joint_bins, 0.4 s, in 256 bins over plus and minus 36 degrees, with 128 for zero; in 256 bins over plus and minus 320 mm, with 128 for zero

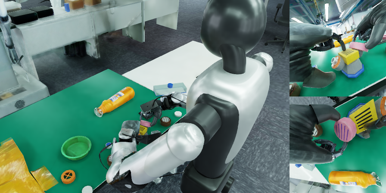R joints -20 4 21 -77 37 32 23, 401 -40 73, -14 55 -83, 99 1 -16, 58, tips 45 110 113, 39 159 138, 23 110 67, 1 114 69, -21 114 67. L joints -38 17 -67 -67 -54 2 -12, 377 46 63, 17 -35 -92, -74 57 -36, 69, tips 68 -90 133, 74 -150 141, 47 -101 73, 25 -111 71, 5 -114 70. Camera -179 653 886, 53 -62 -58, -76 -65 0

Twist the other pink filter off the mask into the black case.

117 109 145 144 134 120 72 127 128 128 128 128 128 128 128 128 128 128 128 128 128 128 128 128 128 128 128 128 128 128 177 128 128 128 128 128 128 128 128 128 128 128 128 128 128 128
